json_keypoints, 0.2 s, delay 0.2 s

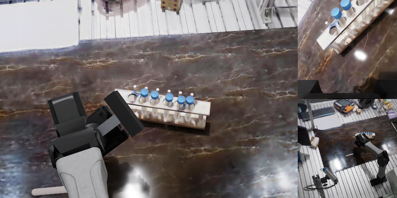R 472 101 77, 54 -25 -80, -77 -53 -36, 33. Camera 149 6 805, 50 -5 -86, -9 -100 0
{"arm": {"points": [407.0, 130.5, 173.6, 492.8, 114.9, 86.9, 452.0, 86.8, 67.9]}}

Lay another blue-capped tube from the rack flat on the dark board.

{"arm": {"points": [409.0, 117.4, 170.3, 509.7, 83.5, 108.6, 474.2, 47.1, 93.4]}}
